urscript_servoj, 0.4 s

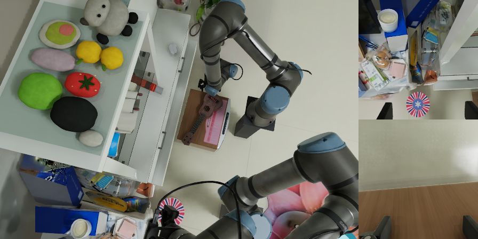R joints -112 -154 -129 0 107 69, 279 -450 91, -12 34 -93, -99 3 14, 88. L joints -47 -55 -110 -86 72 41, 377 329 803, 46 -3 -89, -3 -100 2, 87. Camera 331 201 1658, 6 -26 -96, -97 -23 0
servoj([-1.9584, -2.6952, -2.2578, -0.0028, 1.8741, 1.2023]) # right
rq_move(0) # right
servoj([-0.8182, -0.9585, -1.9173, -1.5064, 1.2564, 0.7208]) # left
rq_move(1) # left

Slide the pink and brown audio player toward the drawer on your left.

servoj([-1.8866, -2.7189, -2.3004, 0.0824, 1.8934, 1.2741]) # right
